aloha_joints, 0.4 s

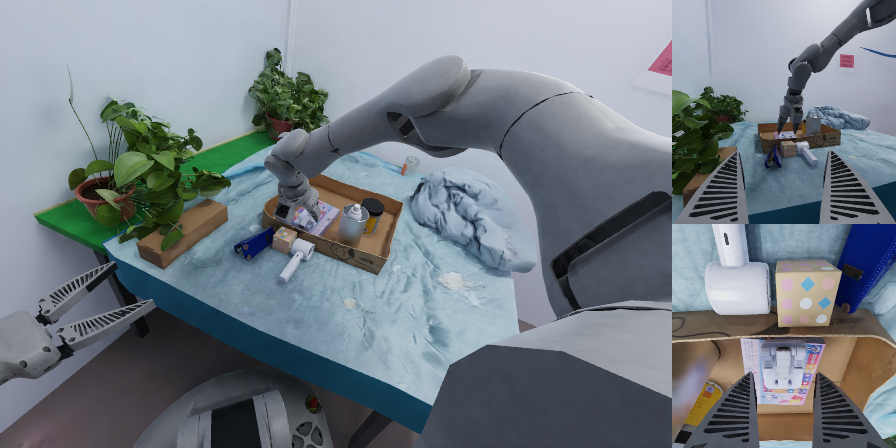R joints 29 -18 -141 -72 -2 -17 50, 563 -268 87, 43 -37 -82, 67 74 2, 79. L joints 87 71 34 -93 -59 -47 -35, 285 158 169, 57 -82 0, -82 -57 0, 110. Base. Head -24 41. Camera -110 0 632, 68 -40 -61, -35 -91 20
[1.517, 1.237, 0.594, -1.624, -1.027, -0.819, -0.614, 0.91, 0.514, -0.307, -2.461, -1.263, -0.042, -0.290, 0.880, 0.66, 0.000, 0.000, 0.000, -0.420, 0.718]

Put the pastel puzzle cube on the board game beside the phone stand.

[1.517, 1.237, 0.594, -1.624, -1.027, -0.819, -0.614, 0.91, 0.633, -0.328, -2.458, -1.564, -0.036, -0.484, 0.921, 0.56, 0.000, 0.000, 0.000, -0.420, 0.716]
